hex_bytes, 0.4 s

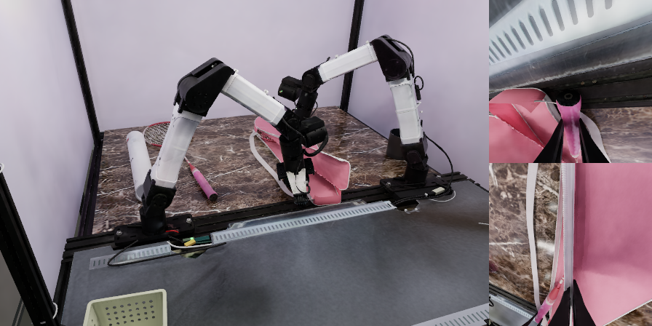R 168 552 1138, -25 97 -3, 87 24 44, 1. L 161 585 886, 21 97 14, -98 21 2, 21. Camera 618, 0 49 87, 100 0 0

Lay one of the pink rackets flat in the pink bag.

7EB7FD8057F37EF7F9FFF7587FE81B800800800FFF
